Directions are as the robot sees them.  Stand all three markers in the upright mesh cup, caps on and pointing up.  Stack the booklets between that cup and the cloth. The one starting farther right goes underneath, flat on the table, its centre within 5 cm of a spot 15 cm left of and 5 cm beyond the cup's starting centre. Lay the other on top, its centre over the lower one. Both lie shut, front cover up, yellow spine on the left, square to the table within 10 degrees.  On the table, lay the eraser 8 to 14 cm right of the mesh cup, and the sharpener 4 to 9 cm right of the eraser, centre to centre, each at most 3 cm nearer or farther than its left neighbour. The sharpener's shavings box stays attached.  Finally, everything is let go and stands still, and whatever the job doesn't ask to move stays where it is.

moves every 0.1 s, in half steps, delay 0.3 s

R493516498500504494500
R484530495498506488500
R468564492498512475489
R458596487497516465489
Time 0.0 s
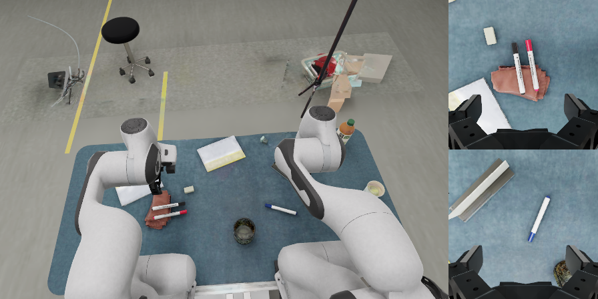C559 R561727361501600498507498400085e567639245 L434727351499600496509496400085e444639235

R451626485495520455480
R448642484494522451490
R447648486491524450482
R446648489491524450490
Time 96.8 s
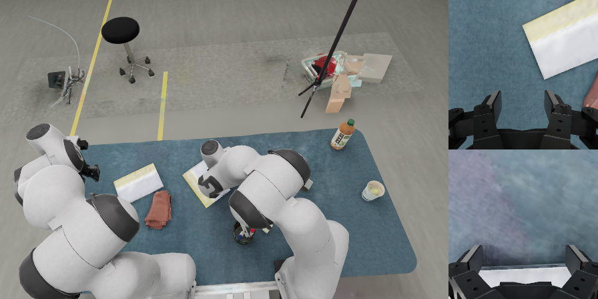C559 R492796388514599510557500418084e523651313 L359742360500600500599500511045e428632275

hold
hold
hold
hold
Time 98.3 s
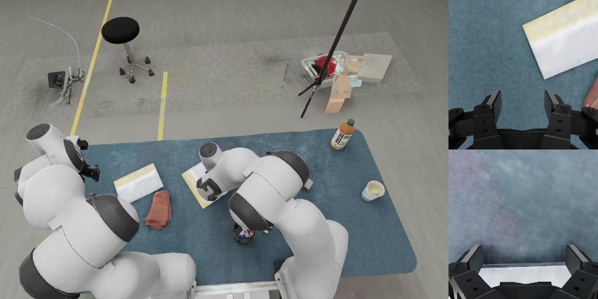C559 R490797384514599508552500414084e522651311 L359742360500600500599500511045e428632275

R495498485501514497500
R492498484501514496500
R492498484501514496500
R493498486501514496500
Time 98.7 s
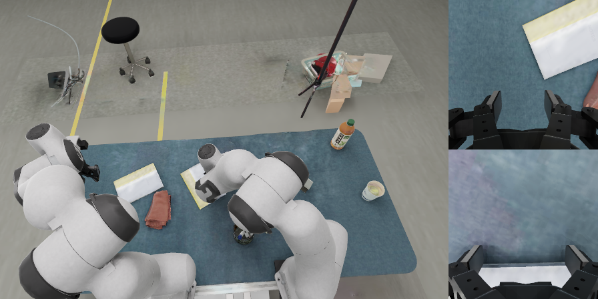C559 R489797382514599508548500412084e521651310 L359742360500600500599500511045e428632275

R491498486501514497500
R491498486501516497500
R492498488501514497500
R492498488501514496500
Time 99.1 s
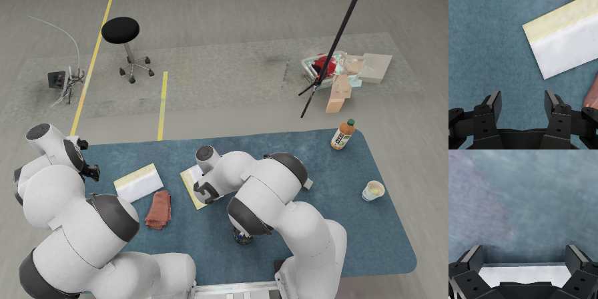C559 R487797380515599507544500410084e521651309 L359742360500600500599500511045e428632275

R491496486501516496500
R492496488501514496500
R494496494501512497500
R496498499501508497500
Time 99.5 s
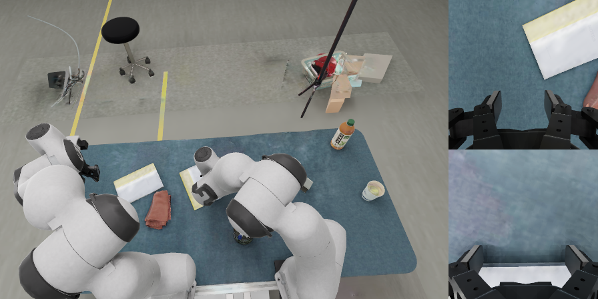C559 R486797378515599506539500408084e520651308 L359742360500600500599500511045e428632275

R499498503501508497500
R501498502501506497500
R501498502501506497500
hold
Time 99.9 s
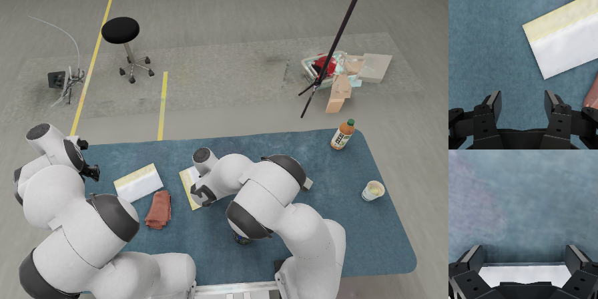C559 R485797377515599506537500407084e520651307 L359742360500600500599500511045e428632275

hold
hold
R497500503
R498500505
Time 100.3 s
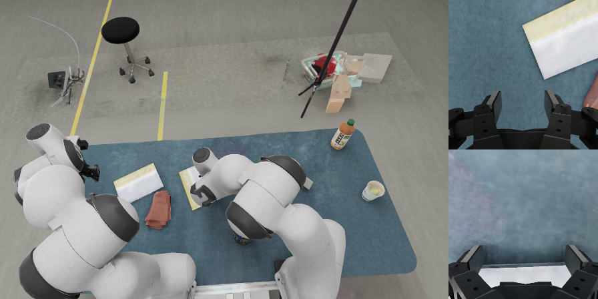C559 R486797377516599506535500406084e520651307 L359742360500600500599500511045e428632275

R498500505
R498500505
R499502504
hold
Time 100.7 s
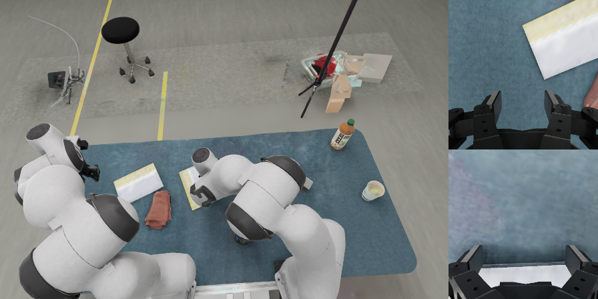C559 R485797377516599506535500406084e520650307 L359742360500600500599500511045e428632275

R501504502
R501504502
R506480504
R510458509501496497500
R496450525499474498500
R476448536500450500500
R457462547498428501500
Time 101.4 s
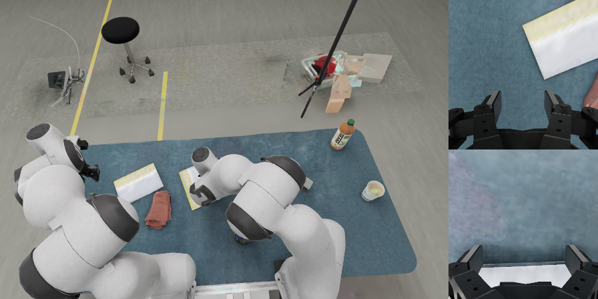C559 R486796377516599506534500406084e520650307 L359742360500600500599500511045e428632275

R449478554498416501500
R444492557497412499495
R441500562497408499495
R439508568499408498493
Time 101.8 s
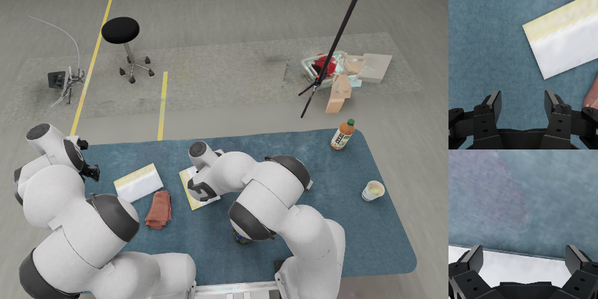C559 R480789383513599510559500419084e522649307 L359742360500600500599500511045e428632275

R435514571500406500500
R432516574500406500495
R430518575500406500500
R430516575503410501500
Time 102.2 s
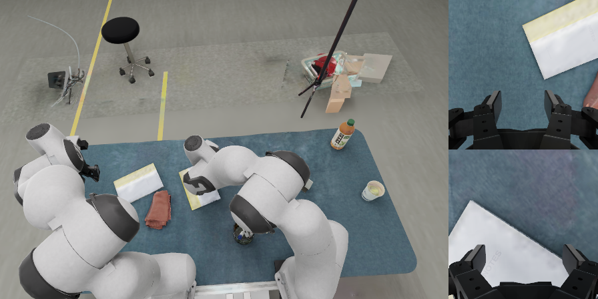C559 R472787391508599512588499453077e522651312 L359742360500600500599500511045e428632275

R432516572503412501500
R437514564501422502500e506546566
R444514557501430502500e507544563
R455516549500442500500
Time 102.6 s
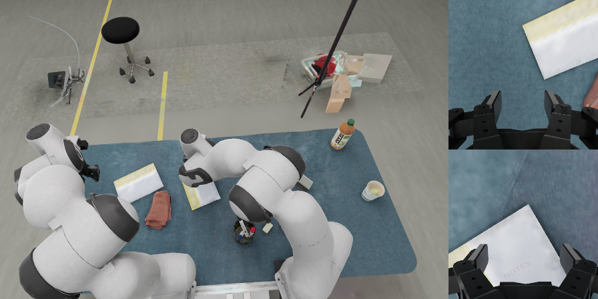C559 R462787400501599514600499496074e522656319 L359742360500600500599500511045e428632275

R464518542500452500500
R471526531502464499500
R474532524502472499500
R482536517502480499500
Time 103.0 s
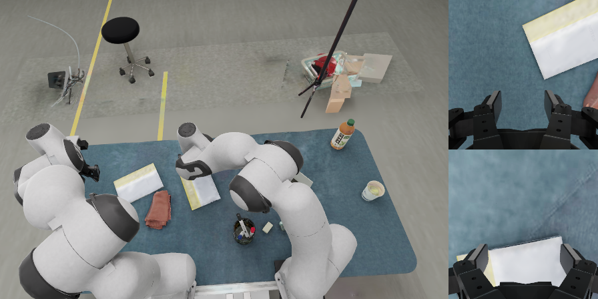C559 R456788406496599513596500526074e523661326 L359742360500600500599500511045e428632275

R486536513500484500500
R490532514501488502500
R492528513503490501500
R492522513503492501500
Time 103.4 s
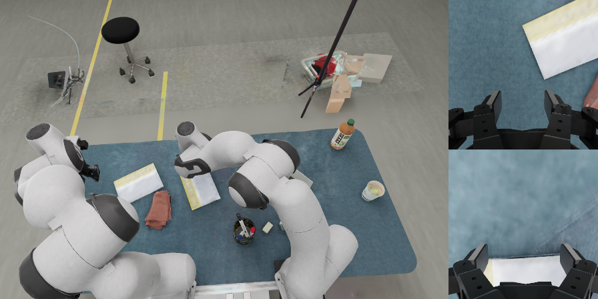C559 R454791408496599512594500534074e522664329 L359742360500600500599500511045e428632275

R492518513503492503500
R489514512503492503500
R489510512503492503500
R489508512503492503500
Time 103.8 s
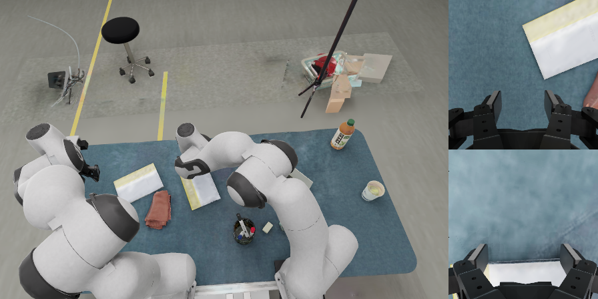C559 R454794408497599511593499536074e521666330 L359742360500600500599500511045e428632275

R492508513503492503500
R492508513503492503500
R493508511503494503500
R494506508
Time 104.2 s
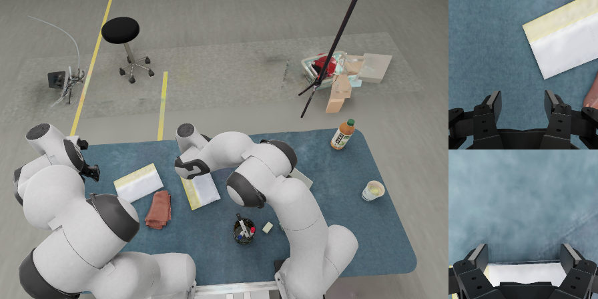C559 R453795408497599511593499537074e521667331 L359742360500600500599500511045e428632275

R497504503
hold
hold
hold
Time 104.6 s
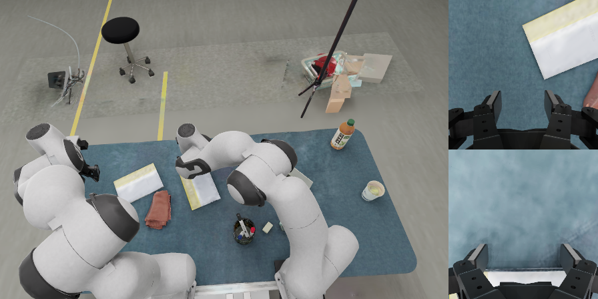C559 R453796409495599512592500539074e521668332 L359742360500600500599500511045e428632275

hold
hold
hold
R504498494
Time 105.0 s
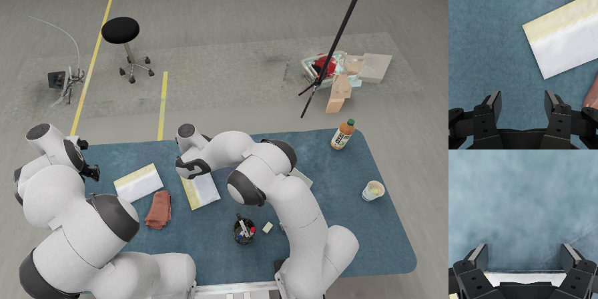C559 R452796409495599513592500539074e521668332 L359742360500600500599500511045e428632275

R506498487
R507498485
R512498479
R515498476500504500500
R518498473
R521494469500506500500
R523492469500508500500
R523488469499510498500
R526486466499512498500
R528486463499512498500
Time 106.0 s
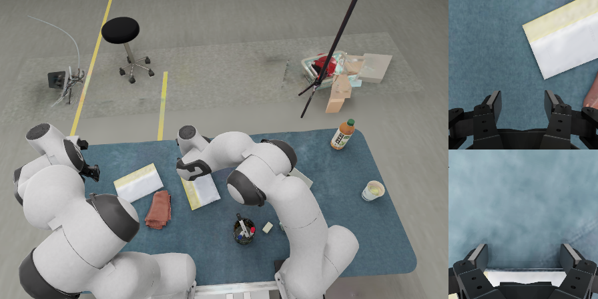C559 R453798408494599513592501539074e521668332 L359742360500600500599500511045e428632275

R526486466501512497500
R528488465501512497500
R531488466501512497500
R529488467501510497500
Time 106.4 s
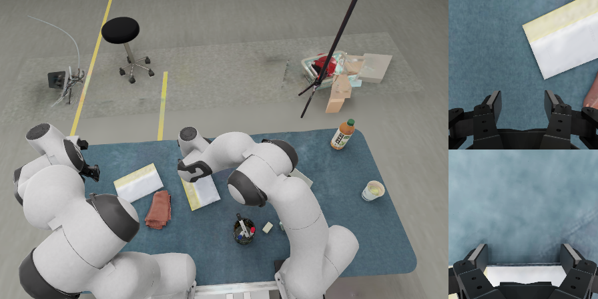C559 R454798406494599512593501537074e522666331 L359742360500600500599500511045e428632275

R531488466499512498500
R531488466499512498500
R529488467499512498500
R529488467501512497500
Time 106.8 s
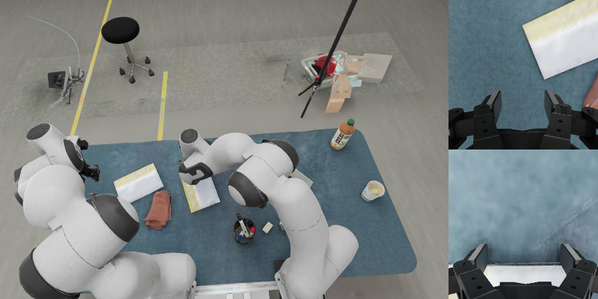C559 R456798404495599513594501534074e522665330 L359742360500600500599500511045e428632275

R530488464501512497500
R529488467501512497500
R528488465499512498500
R530488464499512498500
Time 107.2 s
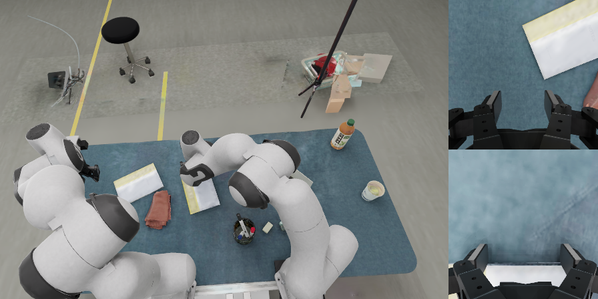C559 R457798402495599513595501532074e522663329 L359742360500600500599500511045e428632275

R529488467500512500500
R529488467502512499500
R530488464501512497500
R528488465501512497500
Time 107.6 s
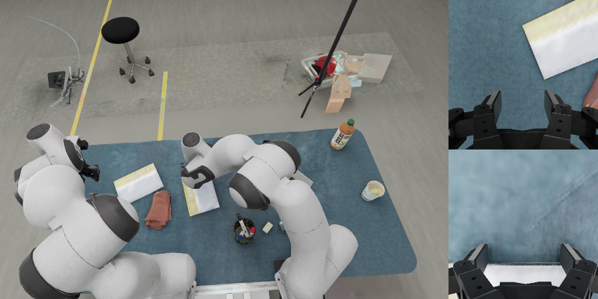C559 R459798400496599513596501529074e522662327 L359742360500600500599500511045e428632275

R528486465499512498500
R528486465499512498500
R529486467499512498500
R529488467500512500500
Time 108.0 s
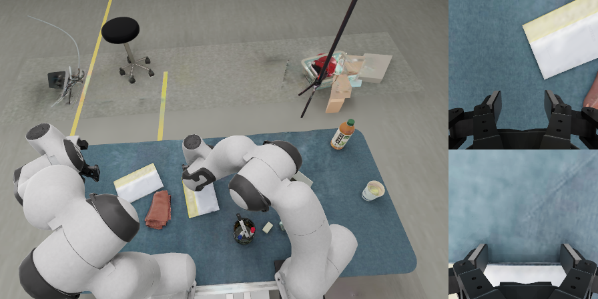C559 R460798397496599513596500526074e523661326 L359742360500600500599500511045e428632275

R530488464500512500500
R528488465500512500500
R530488464499512498500
R529488462499514498500
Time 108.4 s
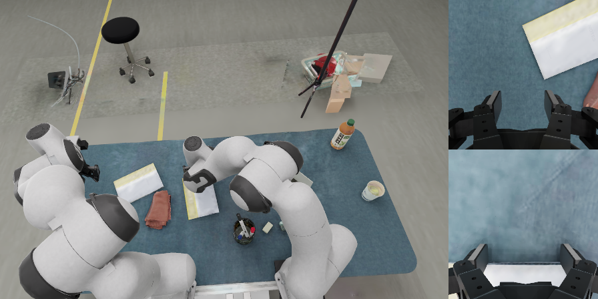C559 R461797395496599513597501524074e523659325 L359742360500600500599500511045e428632275

R528488465501514497500
R528488463502512499500
R528488463500512500500
R528488465500512500500
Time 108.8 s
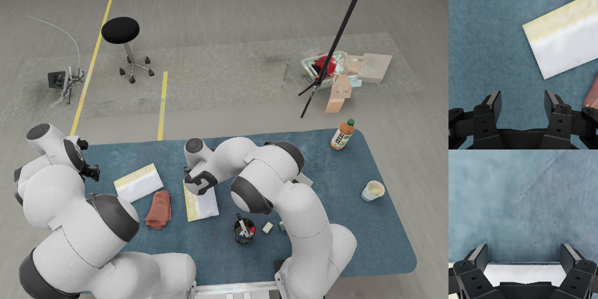C559 R463797393497599513598500521074e523658324 L359742360500600500599500511045e428632275

R528488465499512498500
R528488465499514498500
R526488466499512498500
R526488464500512500500
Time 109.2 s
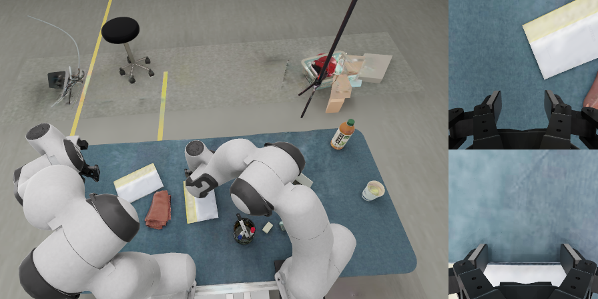C559 R464797391497599514598500519074e523657322 L359742360500600500599500511045e428632275

R528488463500512500500
R528488465500512500500
R528488465500512500500
R528486463500512500500
